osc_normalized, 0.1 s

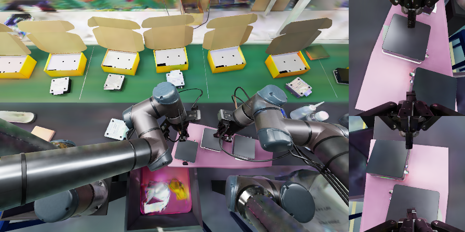R 255 -196 83, -15 33 -93, 98 -5 -17, 0. L 256 -50 79, -19 -27 -94, -98 5 18, 0. Camera 72 5 750, 39 0 -92, 0 -100 0

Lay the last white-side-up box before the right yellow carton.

[0.007, 0.024, 0.001, 0.003, -0.006, 0.015, 1.00, -0.003, 0.025, 0.000, 0.003, -0.012, 0.015, 1.00]
